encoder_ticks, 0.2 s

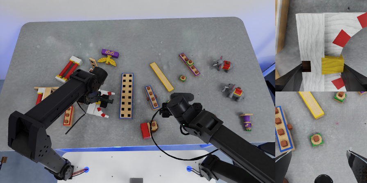R joints 43 63 49 -44 26 36, 251 -180 141, 61 -1 -79, -2 -100 0, 78. L joints -23 100 75 -64 -6 -12, 292 189 70, 2 10 -99, -21 -97 -10, 53. Camera 5 -8 847, 41 0 -91, -1 -100 0
2538,2768,2604,1543,2344,2457,78,1789,3190,2897,1319,1978,1907,53

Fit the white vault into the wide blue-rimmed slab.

2538,2767,2605,1541,2340,2457,78,1766,3232,2965,1288,1989,1862,12
